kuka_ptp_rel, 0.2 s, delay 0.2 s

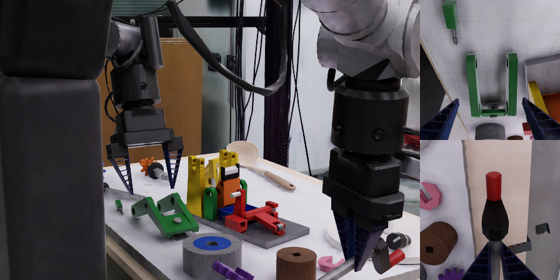R joints -15 -64 37 -99 -60 61 -61, 265 -338 63, 9 10 -99, 0 -100 -10, 14. L joints -14 52 -56 -120 41 59 -59, 165 107 64, 0 -31 -95, 100 -2 1, 80. Camera -261 -909 385, 47 86 -21, 88 -48 0

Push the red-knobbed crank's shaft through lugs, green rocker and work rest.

R: PTP_REL {A1 1.44, A2 -1.53, A3 -0.63, A4 -2.25, A5 -0.97, A6 -1.57, A7 -1.80}
R: GRIP(0.0)
L: PTP_REL {A1 0.78, A2 2.56, A3 -0.21, A4 -1.38, A5 2.36, A6 -2.89, A7 3.16}
L: GRIP(80.7)
